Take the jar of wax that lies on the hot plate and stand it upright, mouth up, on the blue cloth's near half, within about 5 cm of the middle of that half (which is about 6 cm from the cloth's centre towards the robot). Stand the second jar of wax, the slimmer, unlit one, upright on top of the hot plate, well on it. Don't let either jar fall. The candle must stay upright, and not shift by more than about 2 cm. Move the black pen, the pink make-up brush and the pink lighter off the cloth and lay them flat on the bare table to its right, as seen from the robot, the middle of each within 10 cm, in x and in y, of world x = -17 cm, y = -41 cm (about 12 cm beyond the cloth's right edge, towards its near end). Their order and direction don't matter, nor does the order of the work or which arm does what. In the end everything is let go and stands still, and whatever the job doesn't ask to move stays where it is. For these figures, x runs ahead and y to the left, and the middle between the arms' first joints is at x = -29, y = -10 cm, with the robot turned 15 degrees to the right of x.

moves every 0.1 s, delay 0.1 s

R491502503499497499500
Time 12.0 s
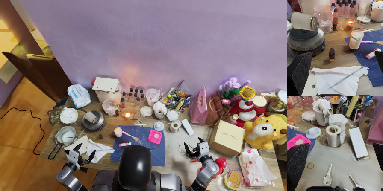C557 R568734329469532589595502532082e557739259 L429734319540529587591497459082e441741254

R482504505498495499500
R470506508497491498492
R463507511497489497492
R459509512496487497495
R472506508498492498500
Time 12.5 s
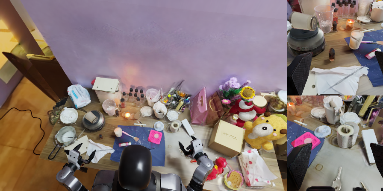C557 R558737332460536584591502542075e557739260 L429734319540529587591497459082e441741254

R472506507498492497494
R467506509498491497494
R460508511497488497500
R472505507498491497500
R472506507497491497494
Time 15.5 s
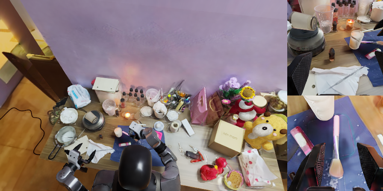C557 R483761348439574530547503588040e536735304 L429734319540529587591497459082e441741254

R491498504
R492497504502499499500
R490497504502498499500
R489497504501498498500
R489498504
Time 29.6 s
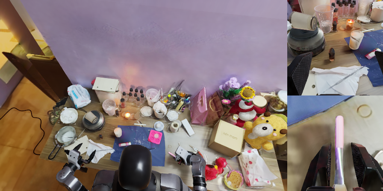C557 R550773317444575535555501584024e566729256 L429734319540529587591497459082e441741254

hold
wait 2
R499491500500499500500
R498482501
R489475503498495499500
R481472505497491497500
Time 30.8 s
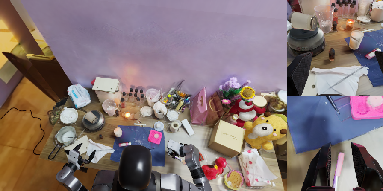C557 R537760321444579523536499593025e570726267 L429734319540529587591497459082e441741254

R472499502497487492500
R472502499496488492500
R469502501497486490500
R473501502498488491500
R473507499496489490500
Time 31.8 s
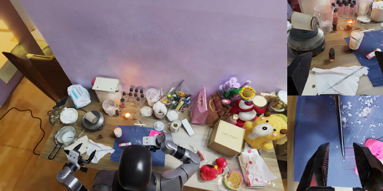C557 R510759325458591499497500600030e562723299 L429734319540529587591497459082e441741254

R491506504501497494500e489492516
R493505503500497495500
R493504503500497496500
R494503505501498496500
R494503505501498496500
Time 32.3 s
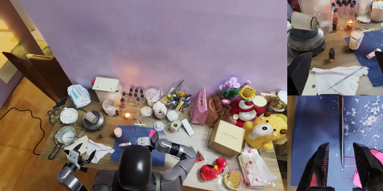C557 R506761324464593495490501600030e557722305 L429734319540529587591497459082e441741254

R494503506502498496500
R496501507502499497500
R499500507502500498500
R501499507
R500498506
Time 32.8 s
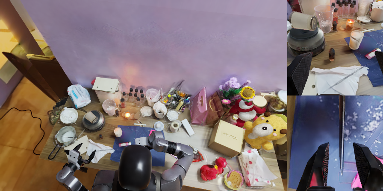C557 R504763325467594494488502599030e555722307 L429734319540529587591497459082e441741254

R500498506
R500498506
R500497506
R500497506
R500498506
R500498506503501499500
R500498506503501499500
R500497506
R499497505
R499497505
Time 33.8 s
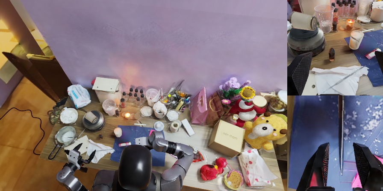C557 R504763325467594494488502599030e555722307 L429734319540529587591497459082e441741254

R499497505
R499497505
R499497505
R500498504
R500498504
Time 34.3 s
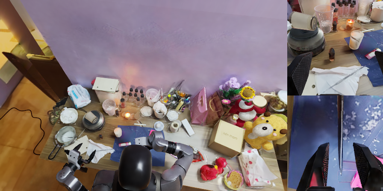C557 R504763325467594495488502599030e554721307 L429734319540529587591497459082e441741254

R500498504
R500498504
R500498504
R500498504
R500499503
R500500502
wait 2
R500503500499499500500
R501506500499498499500
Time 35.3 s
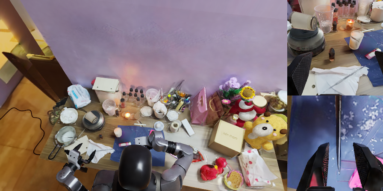C557 R504762326468595496488500599030e554721308 L429734319540529587591497459082e441741254

R501505499
R501506499
R500508499
R500509499
R500509499
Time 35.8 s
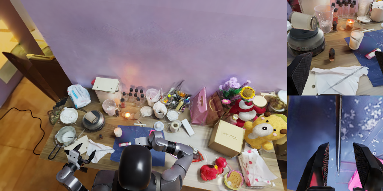C557 R505765326469595495486501599030e554722307 L429734319540529587591497459082e441741254

R500509499
R500508499
R500508499
R500509499
R500509499
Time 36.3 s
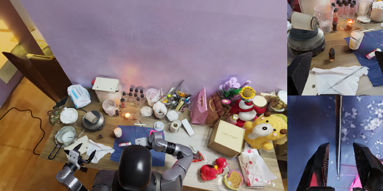C557 R505768326469595495487501599030e554723306 L429734319540529587591497459082e441741254

R500509499
R500509499
R499509499
R499509499
R500509498
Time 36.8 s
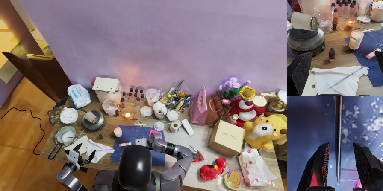C557 R504771326469595495487501599030e554725305 L429734319540529587591497459082e441741254

R500509498
R500509498
R500510499
R500500500
R500500500500500500500
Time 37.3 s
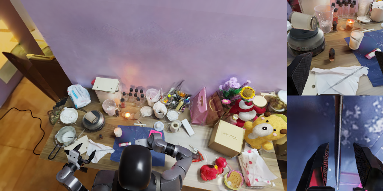C557 R504773326468595495485500599030e554726305 L429734319540529587591497459082e441741254

R501500498
hold
R501501499500500500469
R501501499499500500470
R501501499499500500484
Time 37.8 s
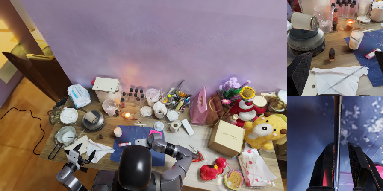C557 R504772327468595495485500599012e553726305 L429734319540529587591497459082e441741254

R501501498499501500492
R501501498499501500492
R501501498499501500492
R501495498
R501488498
R501477498
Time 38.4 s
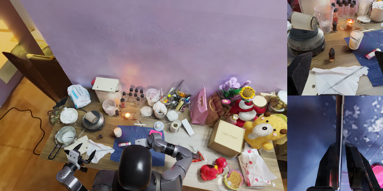C557 R504772327468595496486500599008e554725305 L429734319540529587591497459082e441741254

R500469498
R500474498
R500482497
R501491498
R501495499
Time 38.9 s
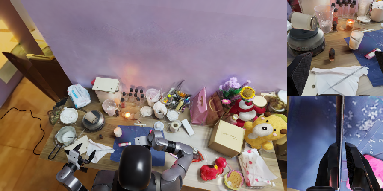C557 R504762327468595496486500599008e554721308 L429734319540529587591497459082e441741254

R500498499
hold
hold
hold
hold
hold
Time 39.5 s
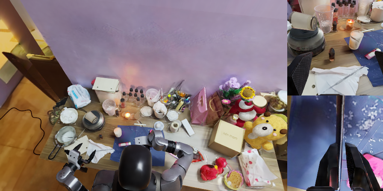C557 R504762326468595495486500599008e554720308 L429734319540529587591497459082e441741254

hold
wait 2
R508499496500500501492
R515499492500501503492
R525499486500501505492
R529497482500501507492
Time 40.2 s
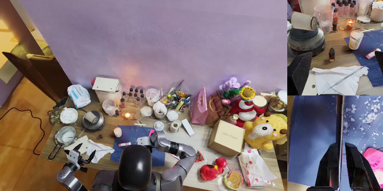C557 R508762324467594495488501599008e558720304 L429734319540529587591497459082e441741254

R528496482501500508492
R526494482502499508492
R527494482503499506492
R529495482503499505492
R529495482503498504492
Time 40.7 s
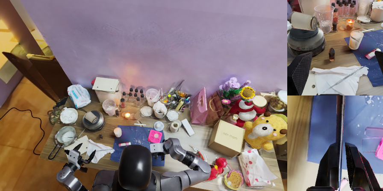C557 R523761315459591496491501600008e572717286 L429734319540529587591497459082e441741254

R530496483503497503492
R529495485503497502492
R530497485503497500492
R532497486503496498492
R532498486503496497492
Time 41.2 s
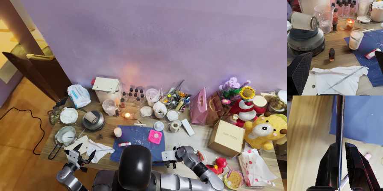C557 R538761305459591495489501599008e577706269 L429734319540529587591497459082e441741254

R534500487503496496492
R535503488502495495492
R530503489501495495492
R525508490500496495492
R519513489498498496492
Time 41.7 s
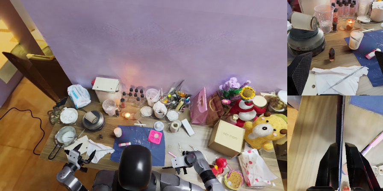C557 R551762299465594495482498598008e576702259 L429734319540529587591497459082e441741254

R516514489497499497492
R509516489496500499492
R504515492
R502514493
R502513492497501500492
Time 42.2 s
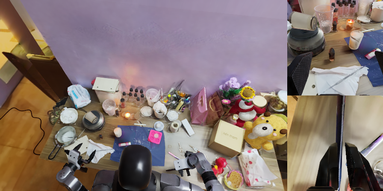C557 R556766298469595494479499598008e576703259 L429734319540529587591497459082e441741254

R501513492497501500492
R501513492497501500492
R501513492497501500492
R501510492497501500492
R501507492497501500514
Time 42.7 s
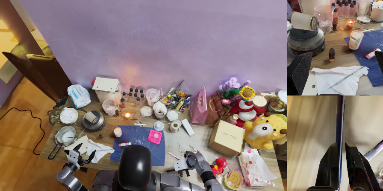C557 R556770298469595494479500598008e576706260 L429734319540529587591497459082e441741254

R501505492497501501514
R501504493497501501511
R501503494
R500503493
R500503493
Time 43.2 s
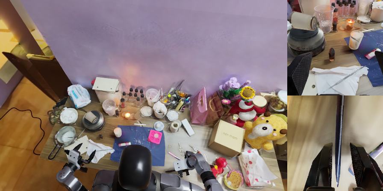C557 R556771298469595494479500598021e576706260 L429734319540529587591497459082e441741254

R500503493
R500503493497502500500
R500503493
R500503493
R500503493
R500503492
R500503492
R500503492
R500503493
R500502493
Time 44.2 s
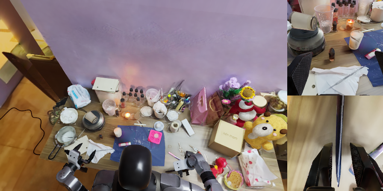C557 R556771298469595493480500598021e576706260 L429734319540529587591497459082e441741254

R500502495
R500502495
R500502495
R500502496
R500502496
R500502496
R500502495
R500502496
R500501496
R500501497
R500501497
R500501497
R500501497
R500501497
R500501497
R500501497
R499493498
R498484499500500501500
R490477505501500503500
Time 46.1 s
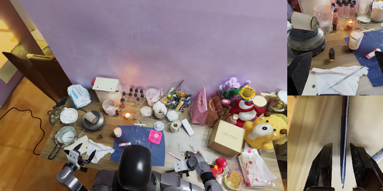C557 R556771296469595492481502598021e576705260 L429734319540529587591497459082e441741254

R483474511503500504500
R472479515503501506505
R466485516502501507505
R468492513501501507500
R467496510499502507500
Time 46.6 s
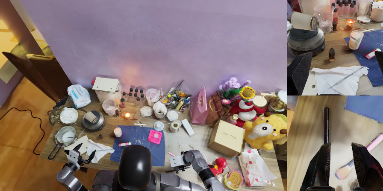C557 R546762302462593496481496598026e577704262 L429734319540529587591497459082e441741254

R465498510498502507500
R462498511497501507500
R462501509496501507507
R462502507494501506507
R464502508494500505500
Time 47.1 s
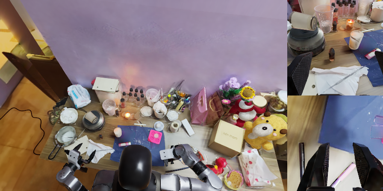C557 R530759311451587499483491598030e576710273 L429734319540529587591497459082e441741254

R465502509495500503500
R465502510496500503500
R466502511496500502500
R466502512496500501506
R466501515497501500506
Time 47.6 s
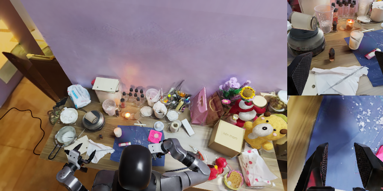C557 R512758317444583495482494598034e569721288 L429734319540529587591497459082e441741254

R466501515497501500500
R466502516497501499500
R466502516
R466502518499502498500
R466502518499503498507
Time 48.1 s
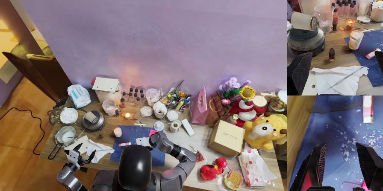C557 R496758323442581490482499598038e556726302 L429734319540529587591497459082e441741254

R464502518499503498507
R467503518500503497500
R479503514501502498500
R483504513501502498500
R483504511
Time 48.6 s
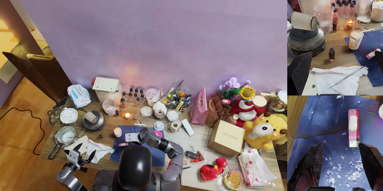C557 R482759329444582489485503599044e543726310 L429734319540529587591497459082e441741254

R480503510
R485502510502500499500
R487501510503500498500
R488500508503500499500
R492499506
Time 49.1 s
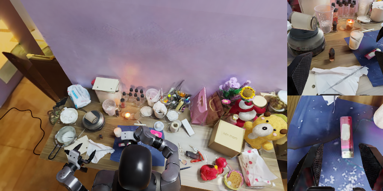C557 R476762332445583489487504599044e536726312 L429734319540529587591497459082e441741254

R493499505
R491498505503499500500
R489499505503498500500
R490499506503499499500
R493498505503499499500
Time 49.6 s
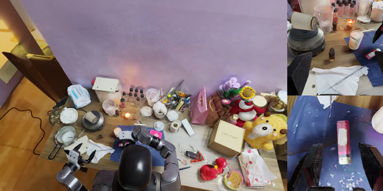C557 R474763333445583489488505599044e533726312 L429734319540529587591497459082e441741254

R495496504503499500500
R497496503503498500500
R497495503503498500500
R497495503503499500500
R497495503503499500500
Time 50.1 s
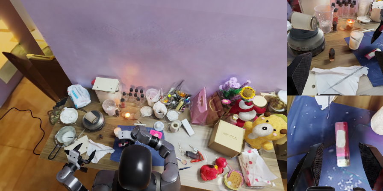C557 R473764333446583490488505599044e532726312 L429734319540529587591497459082e441741254

R497495503503499500500
R497495502503498500500
R497495502503498500500
R497495503503498500500
R497495503503499501500
R497495503503499501500
R496495502503498501500
R496495501503498501500
R496495502503498500500
R496495502503498500500
R497496502
R497496502
R497495502
R497495502
R497495502
R497495502
R497495502
R497495502503499501500
R496495502503499501500
R496495502
R497496502
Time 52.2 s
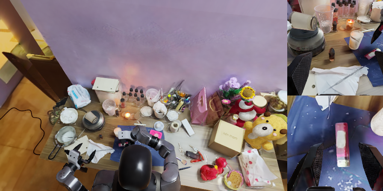C557 R473764333446583490488504599044e532726312 L429734319540529587591497459082e441741254

R497496502
R495498502503498500500
R494500503504496501500
R495502504504496500500
R495502502503497501500
R496504501503498500500
R496503501503498500500
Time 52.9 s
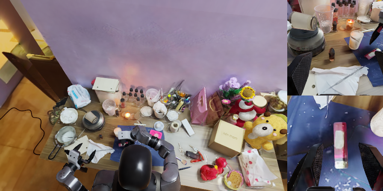C557 R472766334446583490486503599044e532726312 L429734319540529587591497459082e441741254

R496504501503498500500
R496505501
R497504502
R497504502
R496504501
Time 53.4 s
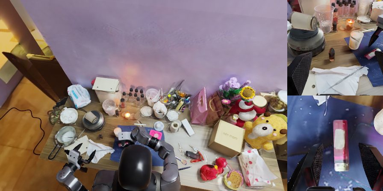C557 R472769334446584490486503599044e531727311 L429734319540529587591497459082e441741254

R496504501
R496504501
R497505501
R496504501
R496504501
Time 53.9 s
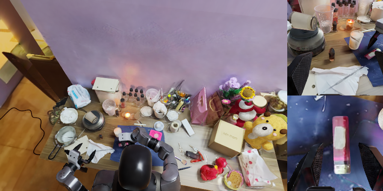C557 R473772334446584490486502599044e531728310 L429734319540529587591497459082e441741254

R496505501
R500500500500500500500
R500500500500500500500
hold
hold
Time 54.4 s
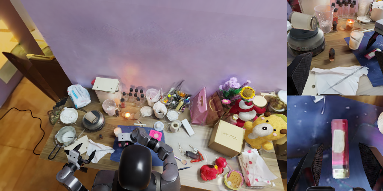C557 R471772334444583491485501599044e531729310 L429734319540529587591497459082e441741254

R499500500501500499460
R500500500501500499460
R500500501501500499470
R499500501501500500480
R500500501501500500480
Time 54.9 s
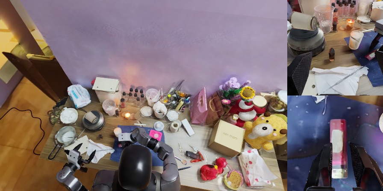C557 R471772333444582490485502599021e531729310 L429734319540529587591497459082e441741254

R500500501501500500480
R500494501
R500488501
R499476501
R496465501
R495468501
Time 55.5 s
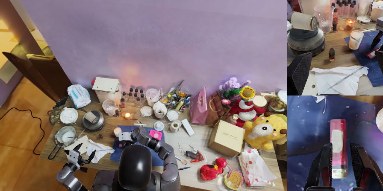C557 R472769334445583490486502599021e532728311 L429734319540529587591497459082e441741254

R497476500
R497485501
R497489501
R496492501
R496493501
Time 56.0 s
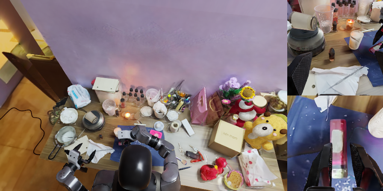C557 R472763334445583490487503599021e532725313 L429734319540529587591497459082e441741254

R497494502
R496493502
R496493502
R497493502
R497494502
R496493502
R496493502
R497493502
R496493502
R496493502502498501490
R497494502
R497494502
R496494502
R497494502
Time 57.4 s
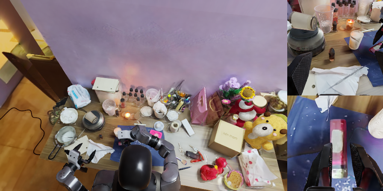C557 R472763334445583490486503599021e532725313 L429734319540529587591497459082e441741254

R497494502
R496494502
R496494502
R496494502
R496494502
R497494502
R497494502
R506494502502502502490
R515494503503505502490
R526494503503509504490
R531494503503512504490
